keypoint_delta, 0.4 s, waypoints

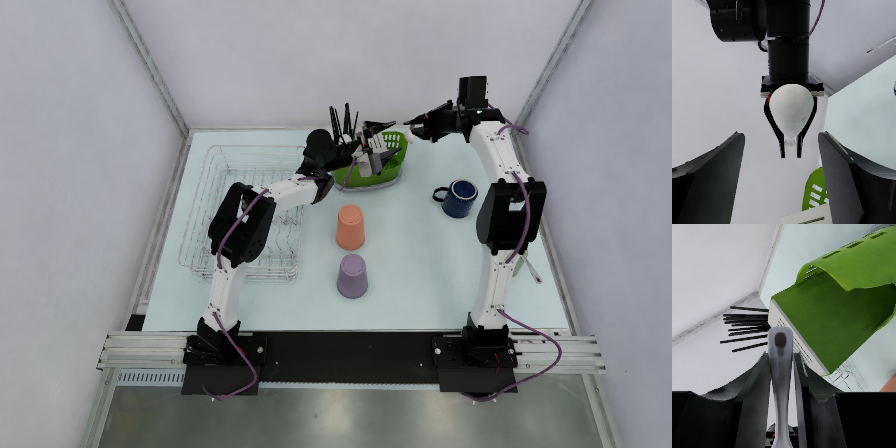R 188 743 742, -51 59 62, 27 80 -54, 16. L 128 681 643, 97 -20 16, 26 80 -54, 60. Camera 960, -2 86 50, 100 2 0

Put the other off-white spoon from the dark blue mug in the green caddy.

R501500500504513492495487509 L538500511501501487502495494
